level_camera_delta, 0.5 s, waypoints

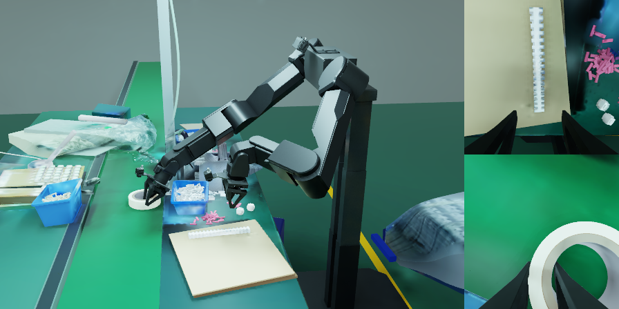R -322 848 1804, -53 81 -27, -45 0 89, 26. L -4 736 1567, -17 98 6, -19 -9 98, 50. Camera 877, 0 34 94, 100 0 0

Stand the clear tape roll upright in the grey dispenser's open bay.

R502488498499500500478 L500500500500500500501
